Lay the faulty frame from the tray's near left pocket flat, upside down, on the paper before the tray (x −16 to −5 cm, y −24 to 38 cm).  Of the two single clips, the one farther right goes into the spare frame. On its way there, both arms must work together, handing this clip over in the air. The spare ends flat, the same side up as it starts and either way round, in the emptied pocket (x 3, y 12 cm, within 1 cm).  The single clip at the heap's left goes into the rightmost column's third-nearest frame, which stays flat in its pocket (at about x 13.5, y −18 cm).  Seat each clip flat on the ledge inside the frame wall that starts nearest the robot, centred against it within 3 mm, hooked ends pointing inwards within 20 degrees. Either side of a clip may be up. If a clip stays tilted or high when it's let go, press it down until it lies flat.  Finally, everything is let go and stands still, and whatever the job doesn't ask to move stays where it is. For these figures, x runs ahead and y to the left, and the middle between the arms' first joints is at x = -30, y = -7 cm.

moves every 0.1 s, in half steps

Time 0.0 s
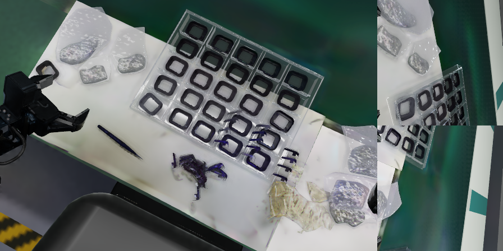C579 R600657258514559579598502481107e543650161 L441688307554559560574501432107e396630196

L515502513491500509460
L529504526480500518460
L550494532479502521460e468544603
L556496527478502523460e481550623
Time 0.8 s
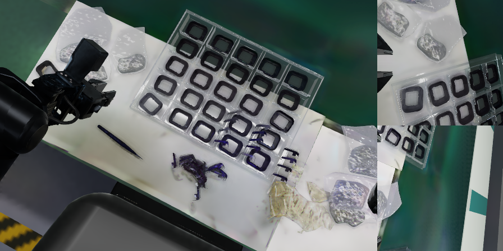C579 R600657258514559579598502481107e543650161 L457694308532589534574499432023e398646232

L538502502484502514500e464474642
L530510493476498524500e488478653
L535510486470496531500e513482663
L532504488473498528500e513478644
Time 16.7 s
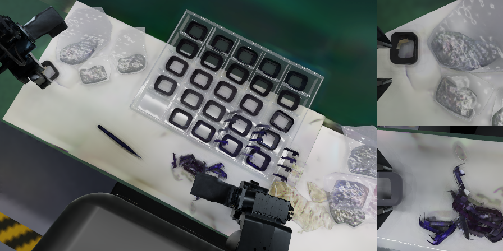C579 R534712246499600500535501594045e577644185 L412704320500600499565499424040e374597279

R502506504 L500504496
R502508504
R501510502
R498512501
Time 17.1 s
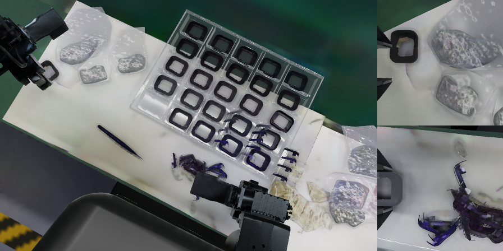C579 R535714246499600500535500594045e576644185 L412704320500600499564499423040e374597279

R498508501e489506490
Re490506492
hold
hold
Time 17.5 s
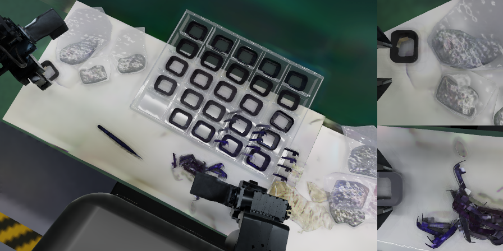C579 R534714246499600500535501594045e575645184 L412704319500600499564499423040e374597279

hold
hold
R501500502500500500514
R501500502500500500514
R500500500500500500511
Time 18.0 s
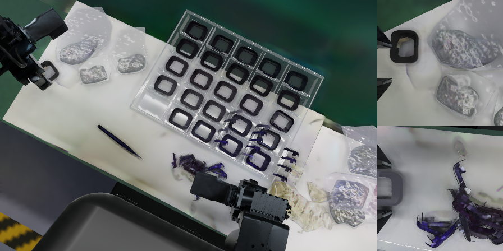C579 R534714246499600500535500594056e575645184 L412704319500600499564499423040e374597279

hold
hold
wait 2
R500482500 L510510508
R500462500 L519520518
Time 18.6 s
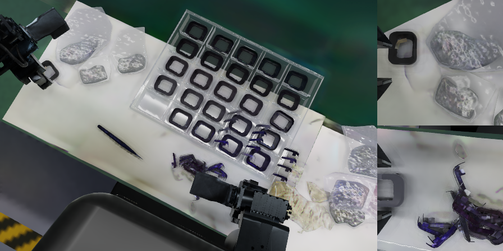C579 R534712246499600499535501594058e575644185 L413706321499600499564500423040e375599280

R479458507502484499500 L522530514
R459462512502470499500 L513534509
R445476514502472499460 L504526500
R448490517502478499460 L504514498
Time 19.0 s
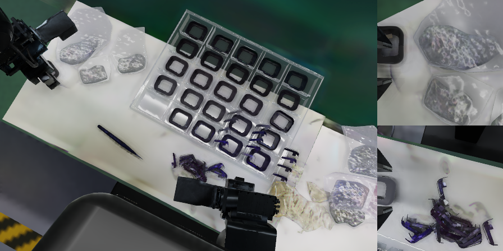C579 R526706247500600499519501598038e575644190 L414711322500600499564500423040e377605280

R453498513500482500460 L503508501
R465498509502488499478 L503506501
R471498509502490499491 L503506501
R482498504500492500500 L503504501
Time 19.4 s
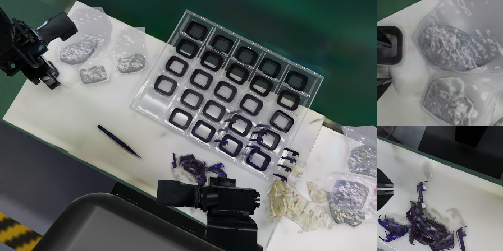C579 R519706249500600500510500599003e572646194 L414712322500600499564500423040e377606280

R487504506500492500500e505494522 L504502498
R489508505500492500500e508492523
R492506506502492499500
R494506505502492499500
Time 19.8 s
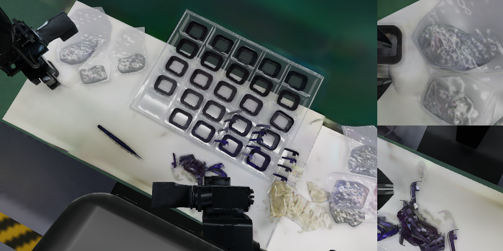C579 R517707249500600500505500600002e572645197 L414712322500600499564499423040e377606280

R493506503500492500500
R493506503500494500500
R491506504500494500500e505494522
R492504501e507492525
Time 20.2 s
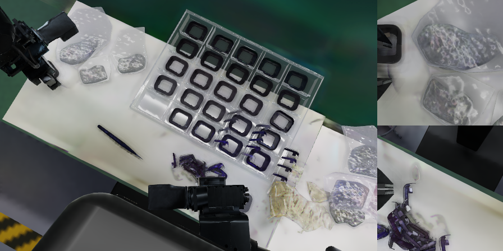C579 R515709249499600499500501600002e572645199 L415712322500600499564499423040e378606280

R501500506
R502500504
hold
hold
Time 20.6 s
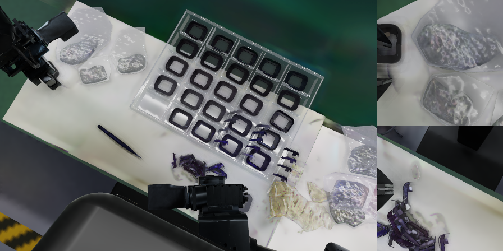C579 R515709250500600499500501600002e572645200 L415712322500600499564499423040e378606280

L501500502500502500460
L501500502500502500460
L500500500500500500473
L499500498500500500493
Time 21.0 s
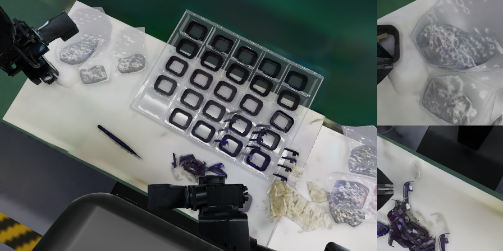C579 R515709250500600500500500600002e573645201 L415712322500600499564499423004e378606280

hold
hold
hold
R501512502500498500500 L500482500
R501522502 L500466500500498500497
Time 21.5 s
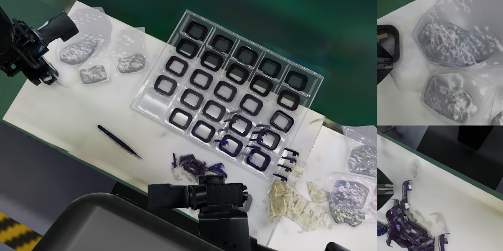C579 R515710250500600500499500600002e572645200 L415710322500600499564499423003e377605280

R502522499500498500500 L525464497501492502497
R501518497 L552472489501488502497
R501514497 L567478487501490497497
R501512497 L567482487501492497497
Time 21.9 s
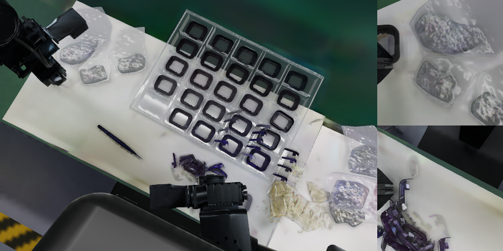C579 R515713250500600500498500600002e572645200 L424705319499600499570500428003e379608281

R499510498e501498508 L570486486501492497497
R499510498e502496510 L574488484499492498497
R501504502 L547492492
R500504500500498500505 L549494493501496497497
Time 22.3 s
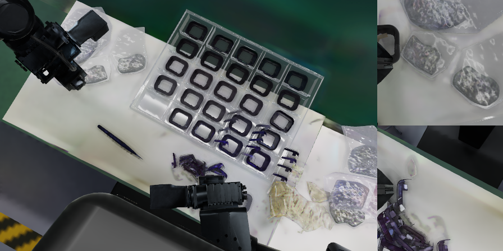C579 R515714250499600500498500600001e573645201 L436703316499600499573500431003e384615282

R499502498500498500505 L559494489502494499497e522514514
R501502497499500498505 L572496480499494498497e528518518
R501502497499500498505 L543496489
R501502497500500500505 L548498489500496500497
